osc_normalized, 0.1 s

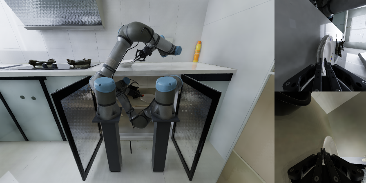R 489 -54 -345, 30 -83 -46, -24 -54 81, 4. L 450 12 62, 3 82 -57, -2 57 82, 11. Camera -559 -12 146, 93 0 -38, 0 -100 -1

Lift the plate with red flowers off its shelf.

[0.001, -0.002, 0.037, 0.000, 0.000, 0.000, 1.00, -0.001, -0.022, 0.010, 0.000, 0.000, 0.000, 0.73]
